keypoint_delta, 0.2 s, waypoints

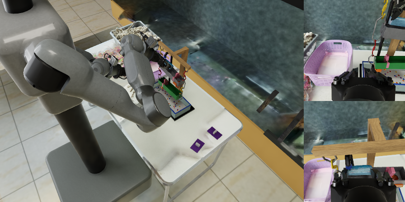R 86 776 904, 56 70 44, 55 8 -83, 60. L -58 885 942, 73 51 45, 56 -7 -82, 17. Camera 1059, 0 77 63, 100 0 0

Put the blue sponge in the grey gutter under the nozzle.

R498512500505502491494499508 L499501500503498497498499504
